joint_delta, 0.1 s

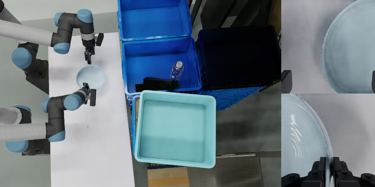R joints -176 -98 124 -124 -64 15, 405 11 97, 8 45 -89, -16 -88 -46, 8. L joints -190 -94 113 -109 -117 1, 436 205 134, -8 -45 -89, -16 -88 45, 85. Camera 692 -389 1435, 2 26 -97, 100 -8 0

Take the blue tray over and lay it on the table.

R500500500500500500492 L503505504492492503460
